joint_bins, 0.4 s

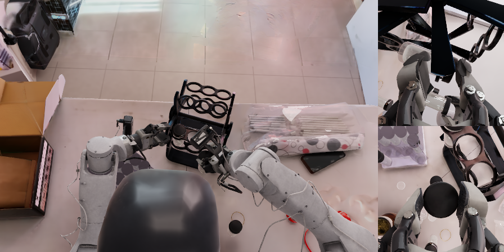R joints -27 -34 41 -123 -15 10 67, 426 -99 315, 45 53 -72, 75 -66 -1, 47. L joints 63 -95 -90 -95 11 43 -57, 537 33 271, 56 -77 -31, 37 -10 92, 32. Camera 18 -44 1241, 49 0 -87, 3 -100 2

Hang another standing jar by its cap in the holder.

162 91 124 167 128 126 151 67 128 128 128 128 128 128 128 33
